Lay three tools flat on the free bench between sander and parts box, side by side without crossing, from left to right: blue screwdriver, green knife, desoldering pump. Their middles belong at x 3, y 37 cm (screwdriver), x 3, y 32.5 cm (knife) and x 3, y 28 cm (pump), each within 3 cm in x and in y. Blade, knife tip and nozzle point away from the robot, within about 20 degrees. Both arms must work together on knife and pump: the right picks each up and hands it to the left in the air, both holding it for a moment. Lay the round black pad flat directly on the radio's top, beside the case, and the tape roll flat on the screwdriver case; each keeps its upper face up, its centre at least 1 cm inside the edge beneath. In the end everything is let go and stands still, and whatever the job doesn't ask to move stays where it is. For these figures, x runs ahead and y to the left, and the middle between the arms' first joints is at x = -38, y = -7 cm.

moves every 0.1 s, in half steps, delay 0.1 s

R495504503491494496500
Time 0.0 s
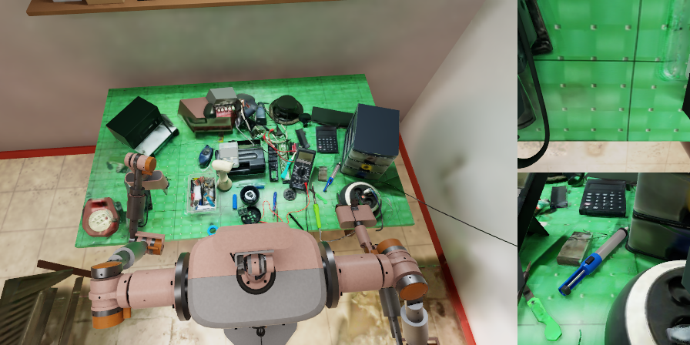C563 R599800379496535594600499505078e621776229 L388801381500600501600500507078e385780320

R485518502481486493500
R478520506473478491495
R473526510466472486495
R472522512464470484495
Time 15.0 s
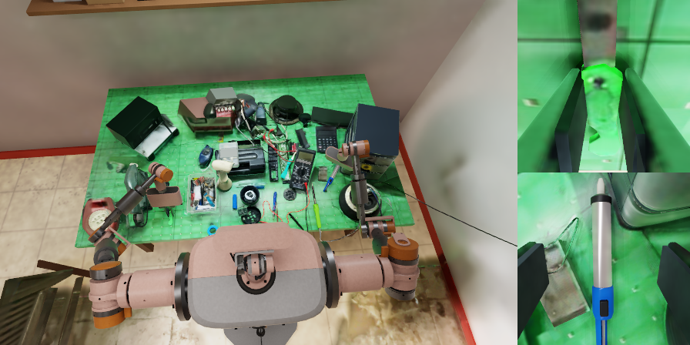C563 R599815422519593530585500447052e608783330 L395838369502594465600500507014e356765323

R496600498498498501484 L500500500500502500513
R498594497497498499492 L500500500500500500506
R500574496
R501550497 L500470500
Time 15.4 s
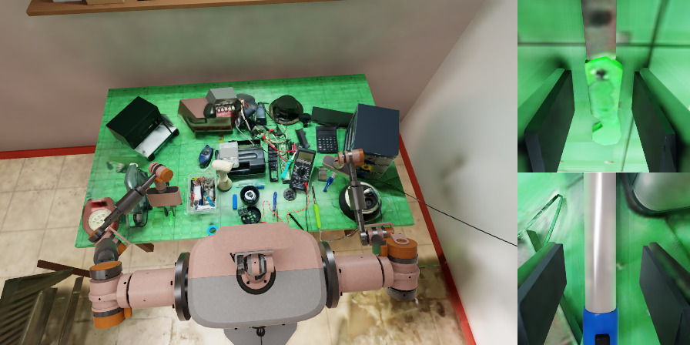C563 R599834423518594529585500448035e608786325 L395838369501594465600501507028e355764323

R499536498 L502438499
R499518498 L510400496
R499506498 L515376491
L520392490
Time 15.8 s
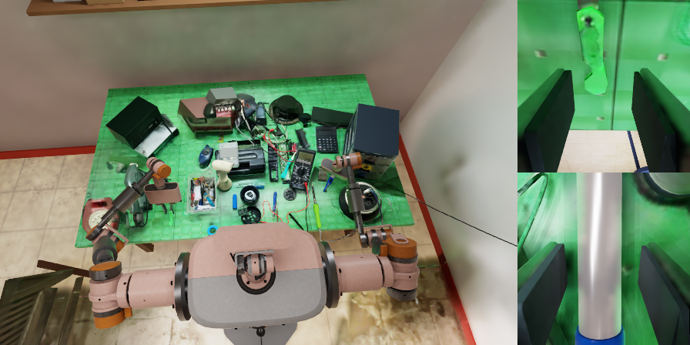C563 R599837422518594529585500448035e608787324 L398821368502594465600501507028e354762325

L518416491e506492513
L510456496e509500506
L503486501
hold
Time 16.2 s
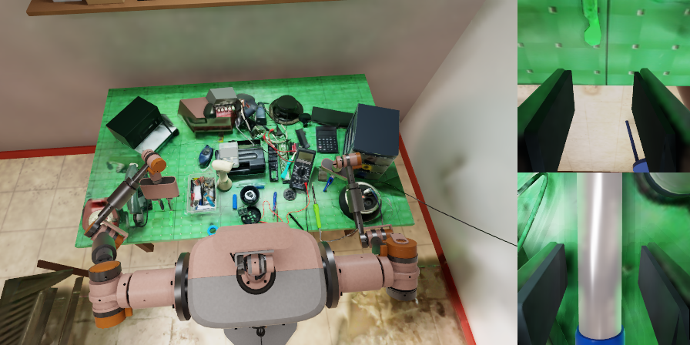C563 R599837422518594529585500448035e607787324 L399809367501594466600501507028e354759327

hold
hold
R500500500500500500465
R500500500500500500465
R500500500500500500481
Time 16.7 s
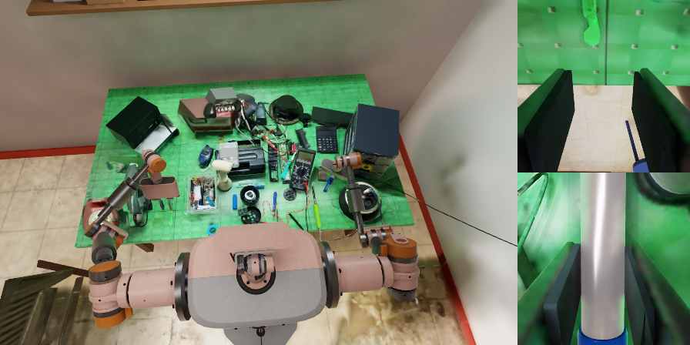C563 R599837422518594529585500448019e607787324 L399809367501594466600501507028e355760327

R500500500500500500481
R500500500500500500481
R500488500 L532496502500490500500
R501474502 L561492504500480500500
R489434502 L600486506501472497500
R477396505 L624482510501462497500
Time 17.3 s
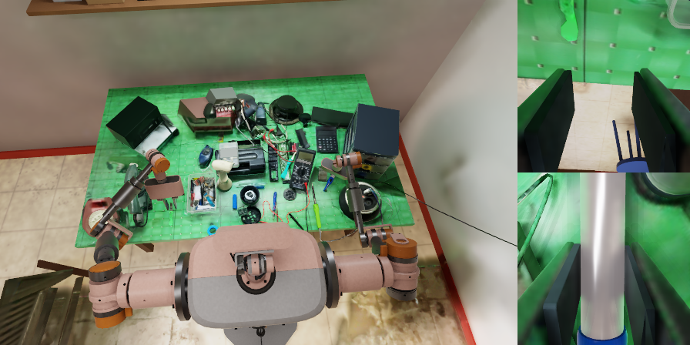C563 R598832421518594528585499448019e607786325 L410808367506594466598502522028e362762329

R453388489503496501490 L637480512501460497505
R436398469503490501490 L637480509502462499505e604532523
R418438440503482501490 L637480509502462499505e609530517
R407470421503478501490 L640478510501462497500
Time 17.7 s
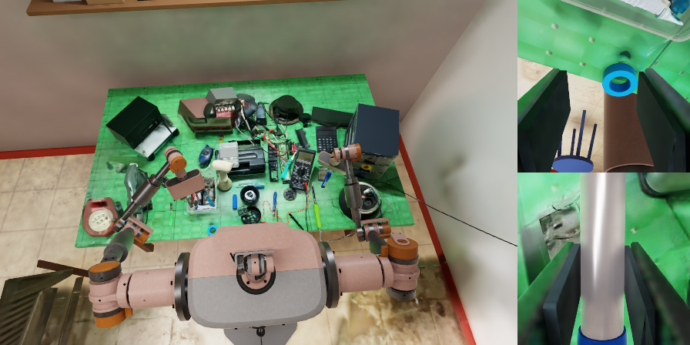C563 R584812413516594532589500455019e602786326 L441803370517594471584501554035e382768334

R401490408500476500490 L637478509501462497500
R402492410500474500490 L636480510499460498500
R398494415500466500490 L637480509499460498505
R394496420500460500490 L637478509502460499505
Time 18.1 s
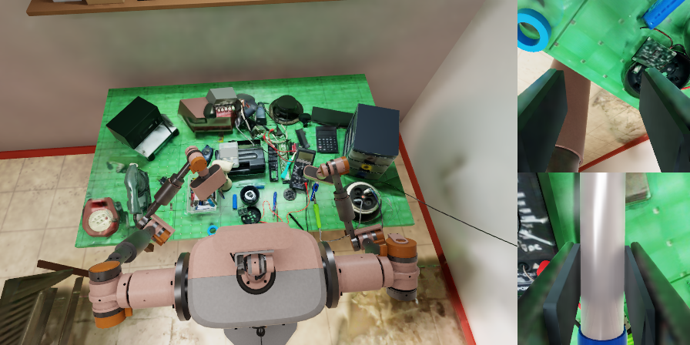C563 R563810396509594534597500475019e597790319 L468799373525594478563501578039e400769336

R392498428500454500490e463514467 L613482508502470499500
R392498435500452500490e465510474 L588486505501478497500e533480519
R397498444498452501490 L546492502500488500500e493478523
R402500452500450500490 L510498501
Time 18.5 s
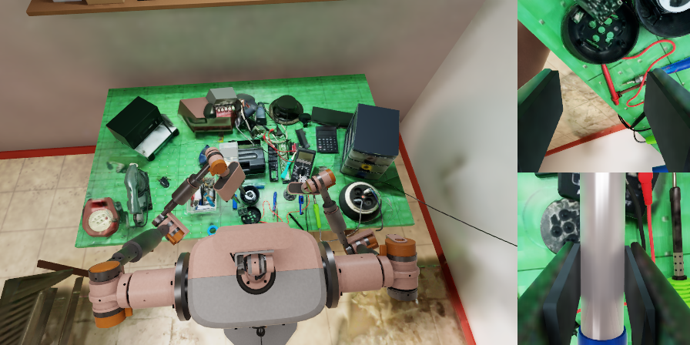C563 R542810383497594534599499510019e592792315 L484797373529594482552500585040e409768338

R409500460500450500490
R411500463500450500490 Le473486514
R413500466500450500490 Le467480518
R415502468500450500490 L497500502
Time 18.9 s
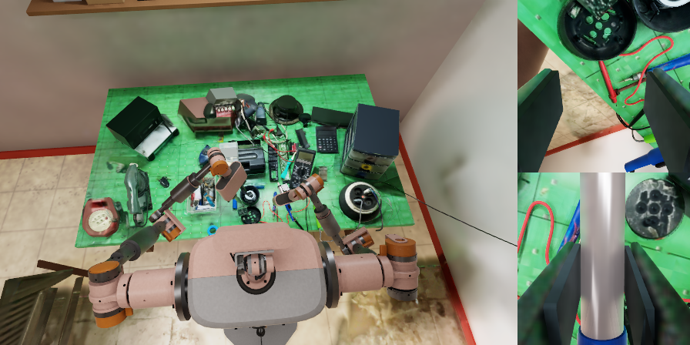C563 R524810376485594531589499546019e588791316 L483797373529594482552500585040e406765341

R416502470500452500490
R416502470500452500490
R416500470500450500490 Le473484514
R416500470498450501490e484482538 Le472482515
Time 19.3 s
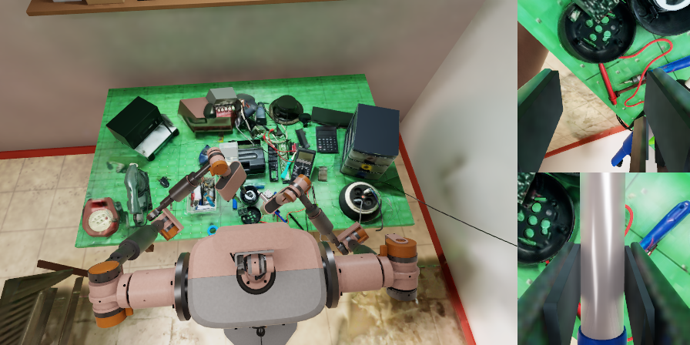C563 R508811370477594525570499571019e584789320 L484797373529594482552500585040e405764342

R433500475498462501490e490482537 L497502502
R450500484500470500490
R473500491500484500490
R492500498
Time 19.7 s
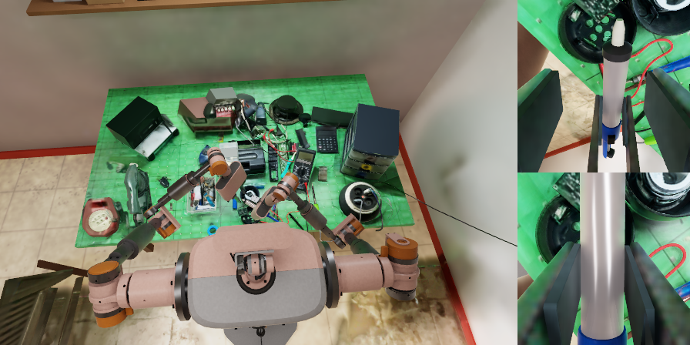C563 R498811366471594518553500585019e582787324 L483797373528594482552500585040e403763343

hold
hold
hold
hold
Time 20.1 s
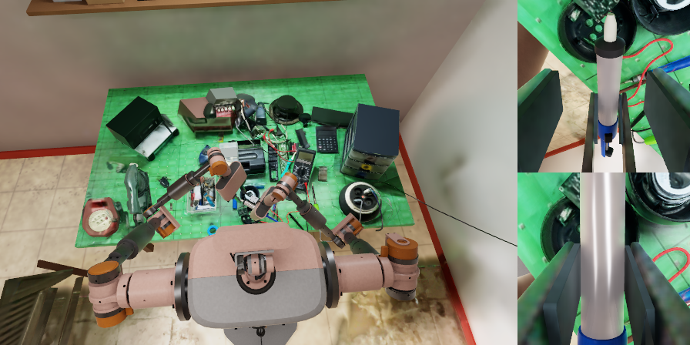C563 R498811366471594518553500585019e581786325 L483797373528594482552500585040e403763343

L521536492
L544574484
L536574482
L524556485
L509528492500500500460
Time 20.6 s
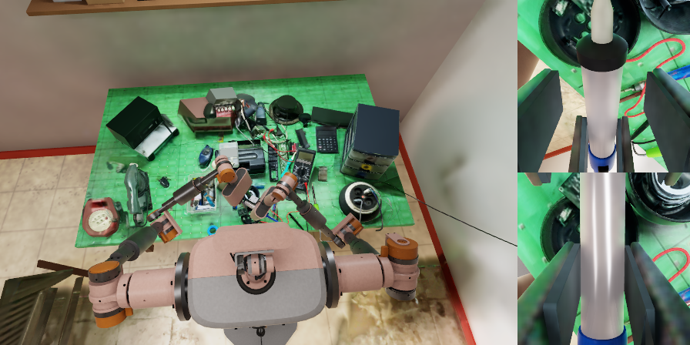C563 R498811366471594518553500585019e581786325 L490811371528594482552501586030e405766340

L503510498500500500460
L500502500500500500480
L500500500500500500481
L500500500500500500482
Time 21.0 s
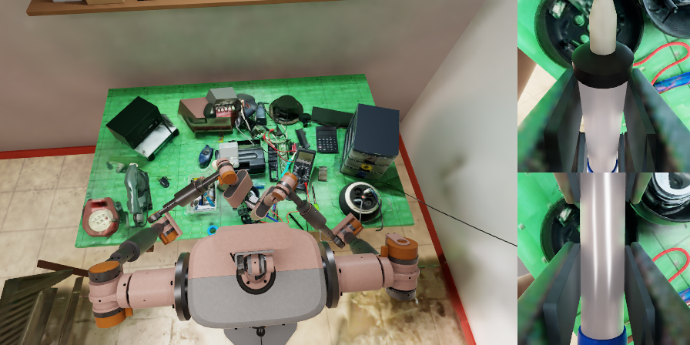C563 R498811366471594518552500585019e581786325 L490812371528594482552501586019e405767339

L500500500500500500482
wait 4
R500500500500500500522
R499500498500500500522
R500500500500500500513
hold
hold
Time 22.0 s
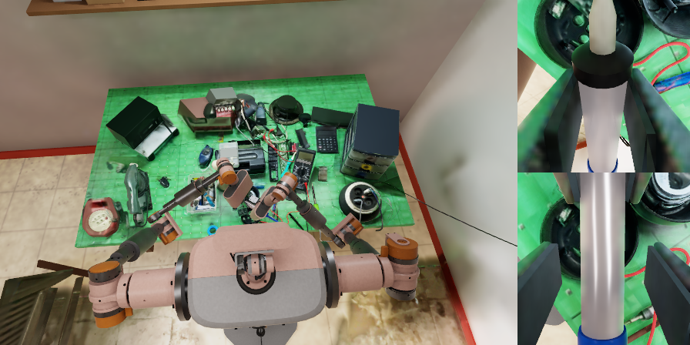C563 R498811366471594518553500585041e582786325 L490812371528594482552501586019e404767339

hold
R512476493 L474500511500502500490
R524454485 L447500521500506500490
R528460527501484502505 L418502504500524500490
R528478572501468502505 L399504480500540500490
R524504607500464500507e545458576 L393506467500546500490e436508483
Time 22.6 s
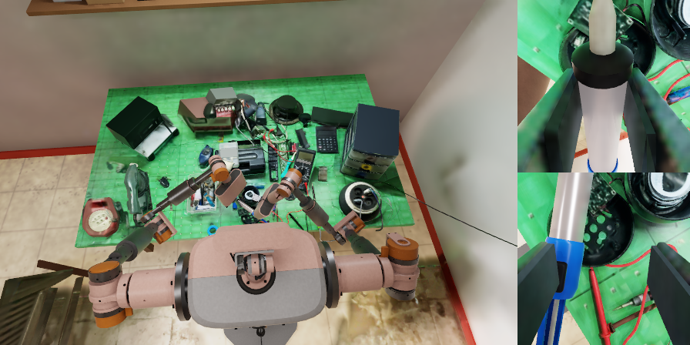C563 R502804373468594513537499593047e585782333 L473812370525594477570499572019e394767338

R515522615500460500506e537452576 L393506467500546500490e442510479
R514530621500460500508 L386506472498544501490
R511532618499462498506 L375506476498544501490
R509526595499470498505 L368506488499540503490
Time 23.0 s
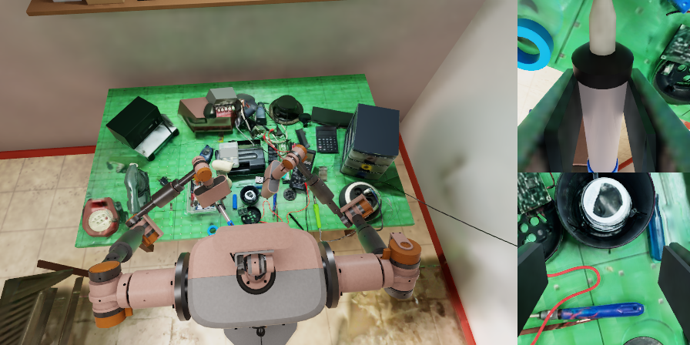C563 R504810394466594505510499600056e589774344 L453813364517594470588499547019e382767336

R508518575499478498500 L366506496499536503490e427492477
R505510539500490500500 L367510514501532502490e434490477
R501502513 L372516525500528500490
L385526550498524501490
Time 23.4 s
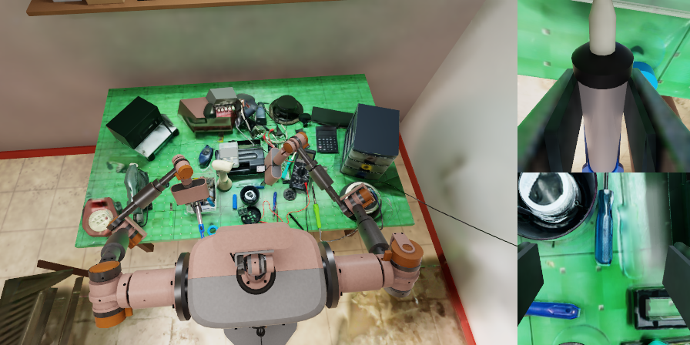C563 R506812404466594502501498600059e589768350 L423816367507594466598500519019e368762334

L396536571499520503490
L412544585499514503490
L423550592499512503490
L452568563501506502490
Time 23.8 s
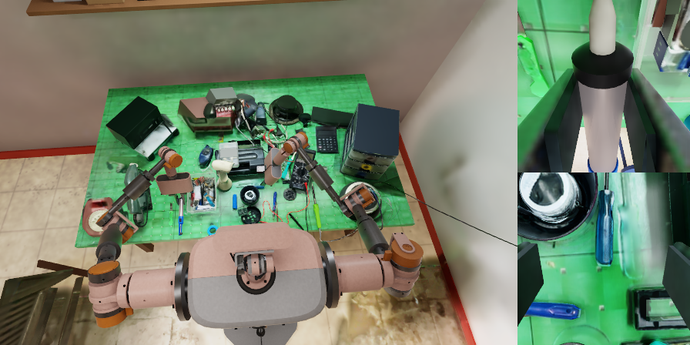C563 R506812404466594502501498600059e589768350 L406826384502594466600500507019e365758336

L478584530
L493568507e527522498
Re490504495 L498540501e521518496
Re490504495 L502518499
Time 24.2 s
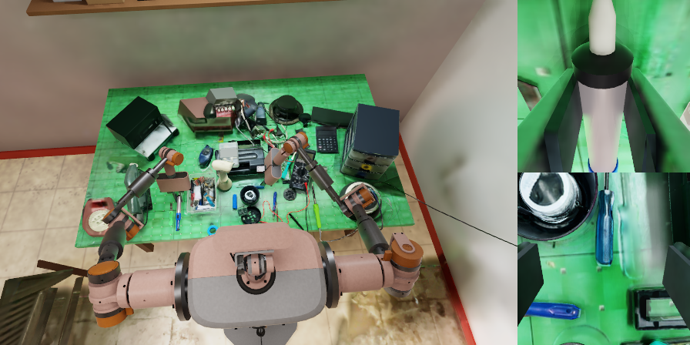C563 R506812404466594502501498600059e588768350 L404837386502594466600501507019e369758338

L500504500
hold
hold
R500522500500500500491 L500500500500500500514
R498546501500502500491 L500500500500500500513
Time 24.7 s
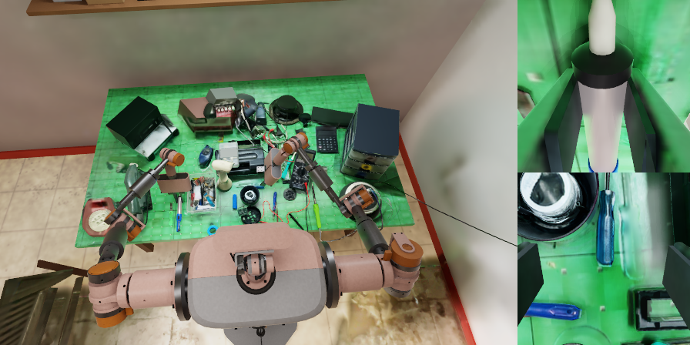C563 R505814404466594502501498600053e588770348 L404837386502594466600501507029e369759338

R499578503499504498481 L500500500500500500507
R498598501499504498483
R499592498497504499491 L500470500
R499576498498502501495 L500440500
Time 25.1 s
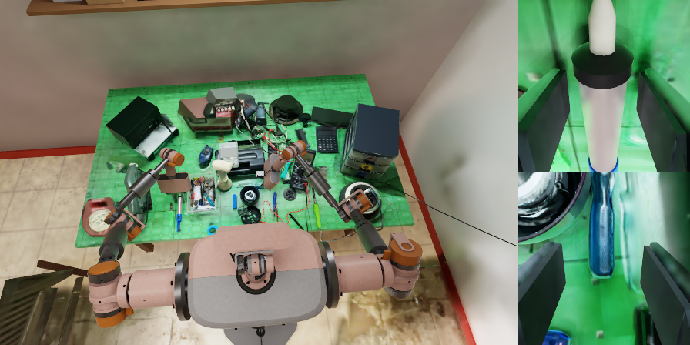C563 R505830404466594502503499600035e587773345 L405836386502594466600501507033e369758338

R500552500 L511400495
R501538497 L517376489
R501518497 L520392490
R499506498 L516416492
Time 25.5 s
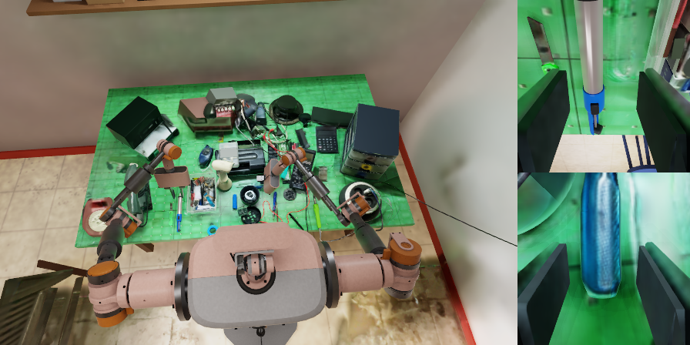C563 R505838404466594502504499600033e586775343 L408814385502594466600501507033e366755339

L509456495e508498505
L503486498e509506499
hold
hold
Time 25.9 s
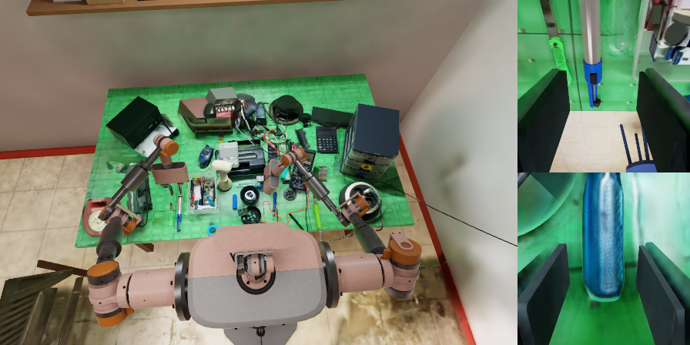C563 R505838404466594502504499600033e586775343 L408808384502594466600501507033e366753340

hold
hold
R500500500500500500467
R500500500500500500467
R500500500500500500480
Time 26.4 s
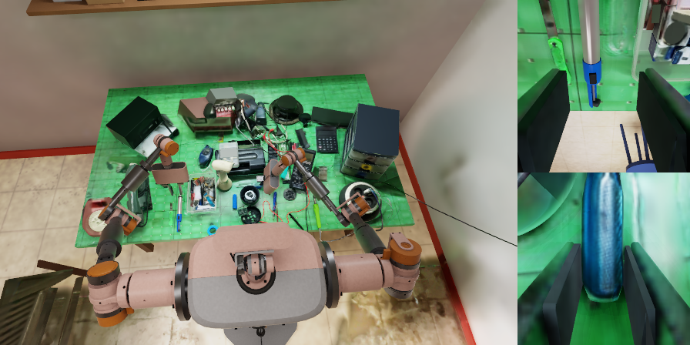C563 R505838404466594502503499600019e586775343 L408808384502594466600501507033e366754340

R500500500500500500481
R500500500500500500481
R504490507 L523494488500490500500
R506480513 L548486475500478500500
R504442518 L577478457499468498505
R504408521 L596472446499460498505
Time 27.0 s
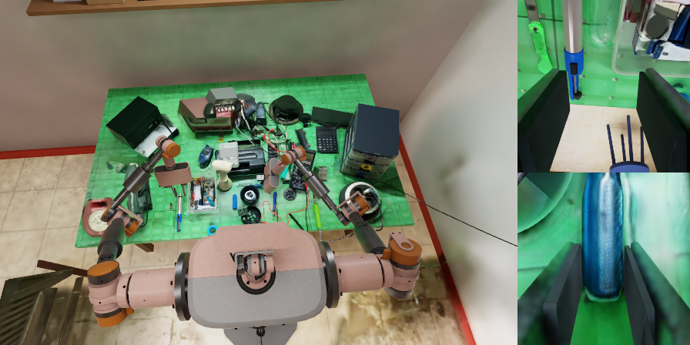C563 R506834406467594501503500600019e587773345 L417806380507594467597502524035e369757338

R504388495503502501490 L609472449501458497505
R507386463502506499490 L616474456501458497500
R508422418500510500490 L622478474501458497500e584544491
R510460386501512502490 L627480485501460497500e596538495
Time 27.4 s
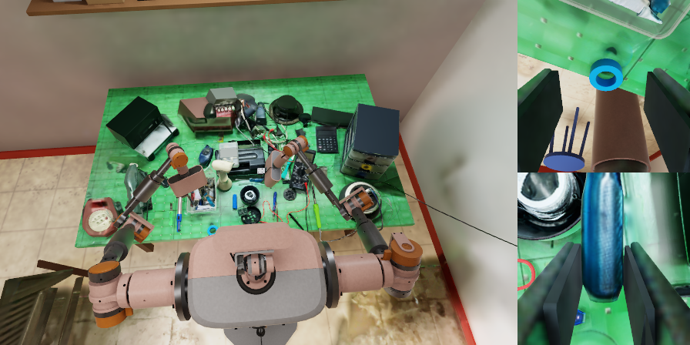C563 R506812399466594504509500600019e589773345 L440801371517594471584501555040e380765336

R502486370502522499490 L630484497501462497500
R488490371502532499490 L628486506502466499500
R466498396501540502490 L627488511502466499500
R450502418501546502490 L629490514502466499500
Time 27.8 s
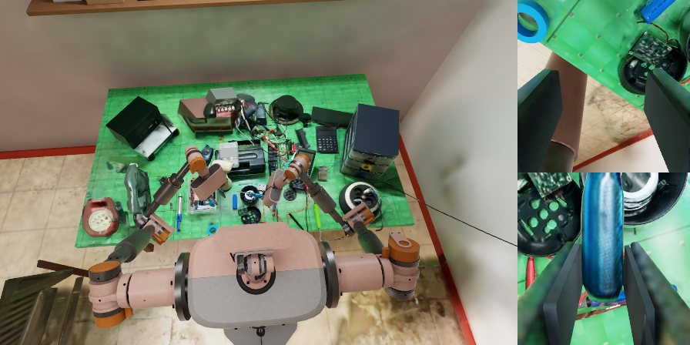C563 R505810375468594512533499594019e589782333 L465798372525594478565501576040e398769337

R454504444500538500490 L606492512500472500500
R461502456500526500490 L582492508499480498500e530478519
R479500478500514500490 L543496504499490498500e502482518
R494500490e500500500 L508500502
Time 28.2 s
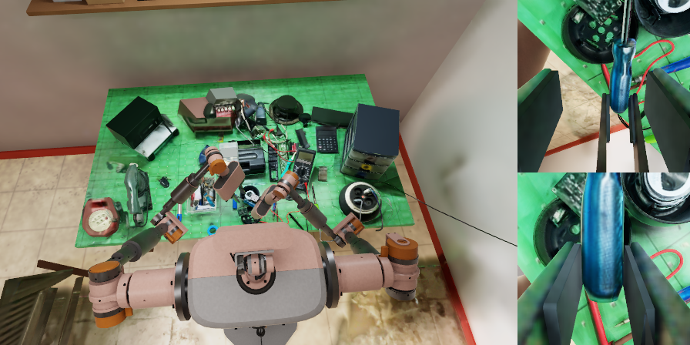C563 R497811366471594518553500585019e582786325 L484796374530594482552500585040e409767339

Re507498507
hold
hold
hold
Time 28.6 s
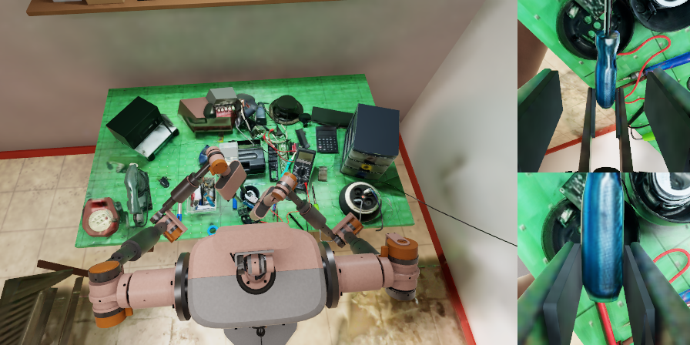C563 R497811366471594518553500585019e582786325 L484796374530594482552500586040e409768339

L520536490
L541574482
L537574480
L523556484e490508495
L509530492501500502460e483498503
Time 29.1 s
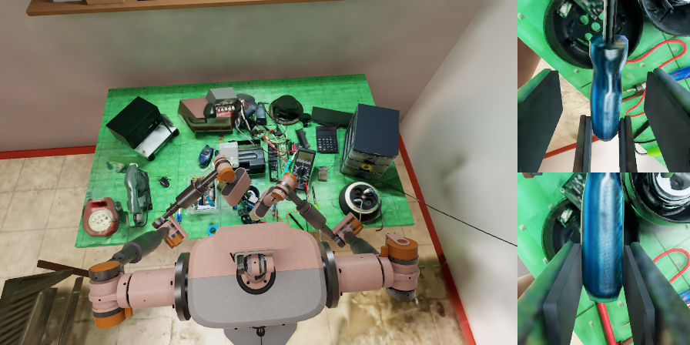C563 R497811366471594518553500585019e582786325 L490810371529594482552500586040e409770336

L499510498501500502460
L498500501500500500480
L500500500500500500482
L500500500500500500482
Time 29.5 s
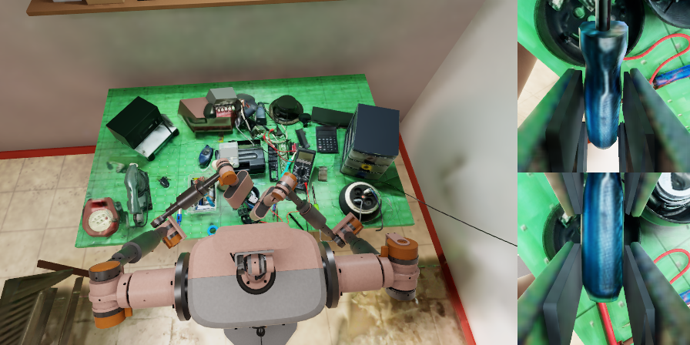C563 R497811366471594518553500585019e582786325 L491811370530594482552500585018e408770336

L500500500500500500482
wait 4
R500500500500500500522
R500500500500500500522
R498500501500500500513
hold
hold
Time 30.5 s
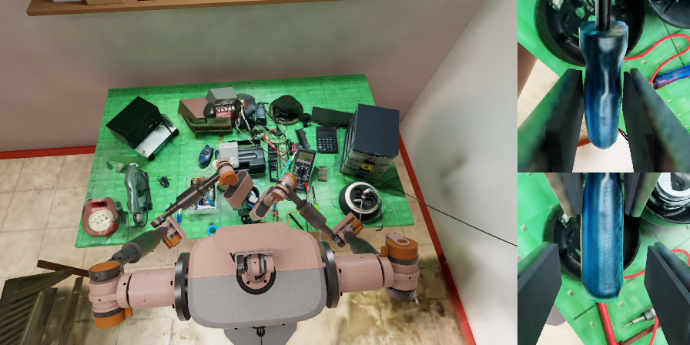C563 R497811366471594518553500585041e582786326 L491811370530594482552500585018e407770336

hold
R514476492 L474500511498502501490
R526452484 L448502523498504501490
R543454502503518501500 L422504506497520507490
R556466522504538502500 L409506481493538511490
R556490534503546501509e523504500 L403506473492542514490
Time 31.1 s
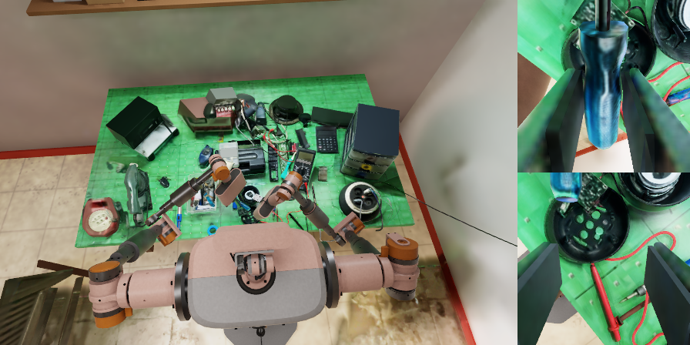C563 R506803367474594524567500574044e584786326 L474812370520595474568505573018e399768339

R549506538503546501509e523504500 L404506470492542514490
R547514542504544500507 L393506475492542514490
R545514543503546501500 L382504481492540514490
R544514541503546501506 L376504490493532511490e449500489
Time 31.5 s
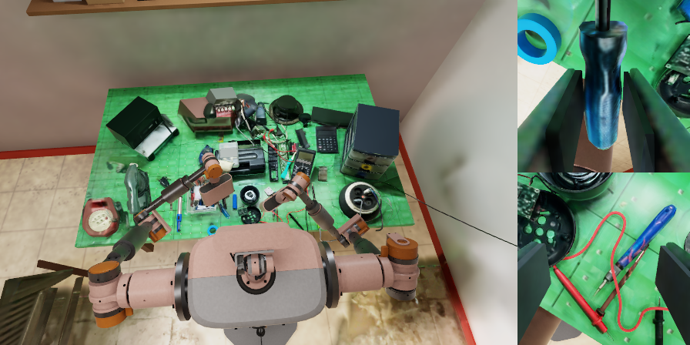C563 R515805374482593532586499551053e586787325 L454813365504594466584515552018e391765340

R546512540502546499505 L373504496495528510490e446506481
R546514540502546499506 L374504502496524509490
R544514541503546501505 L374504505495522508490
R545514538503546501506 L372506506495520508490
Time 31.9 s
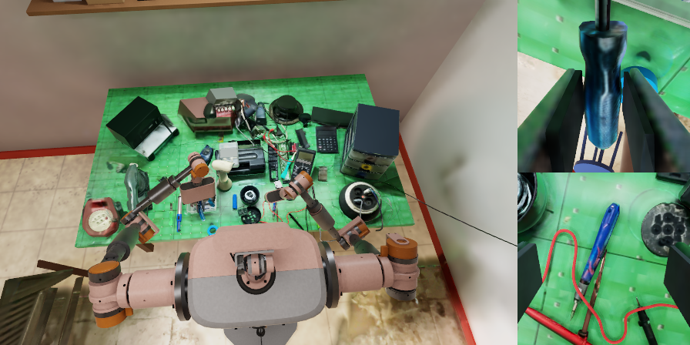C563 R525807383494592538598498518062e587788323 L429814365491593463592522533018e379764337

R545514538503546501505e501496509 L372508506496520509490e437494478
R543512539501546502506e500494512 L374518505496522509490e443498472
R545512543502546499505 L377528503495520508490
R547514542502546499506 L387552497495520508490
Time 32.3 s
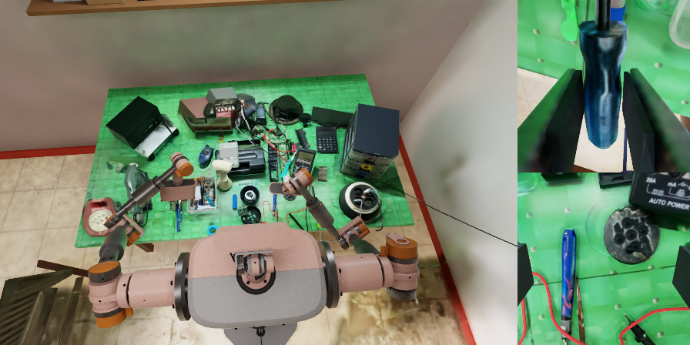C563 R535810391507592540599499483070e586787324 L404816367480591463595527516018e366762333

R543512539503546501505 L398570495496520509490
R536510532503538501500 L428582493497512507490e481524462
R527508525500528500500 L451586493e499534463
R516504514500514500500e507492519 L475564494
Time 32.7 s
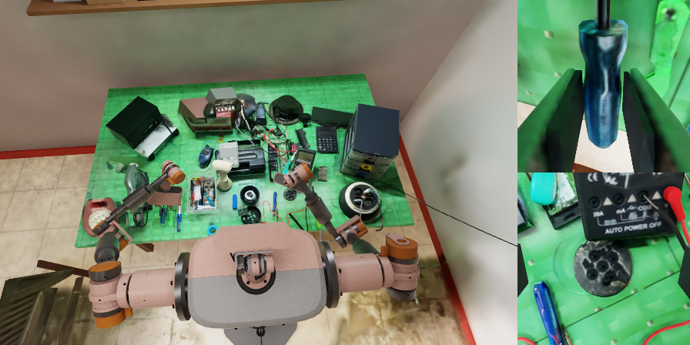C563 R542812398518591537590500457075e584786325 L387832366472589464595532506018e359763328

R503500505e513492518 L486538497
L492516498
L497504499
hold
